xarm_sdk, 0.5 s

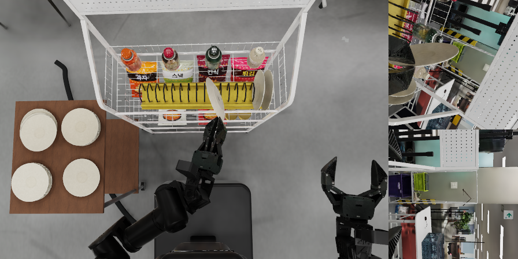R 319 -410 365, 100 -10 -1, -10 -100 0, 94. L 424 -57 236, 94 -28 -21, -16 -87 46, 3. Camera 313 -10 1097, 10 3 -99, -1 -100 -4
right.set_servo_cartesian([318.7, -409.7, 364.9, 162.7, -89.7, 11.7])
right.set_gripper_position(850)
left.set_servo_cartesian([424.5, -56.8, 236.3, 114.0, -59.6, 52.6])
left.set_gripper_position(31)

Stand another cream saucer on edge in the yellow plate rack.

right.set_servo_cartesian([318.8, -409.4, 364.7, 165.3, -89.6, 9.1])
left.set_servo_cartesian([384.1, -161.0, 221.9, 132.7, -63.7, 22.4])
left.set_gripper_position(0)
